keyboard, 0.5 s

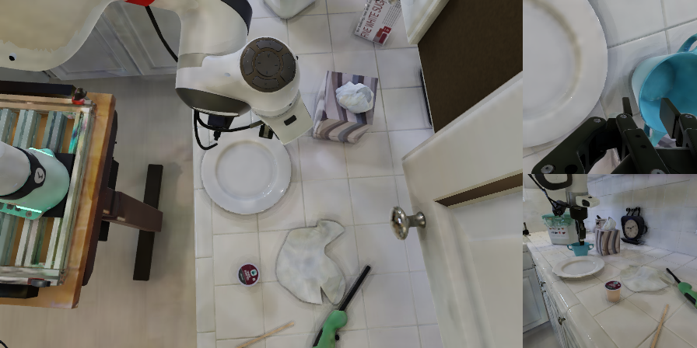R 26 731 317, 5 97 24, 21 -25 94, 35. Camera 824, 0 97 23, 100 0 0

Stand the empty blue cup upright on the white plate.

> f20 w4 x7
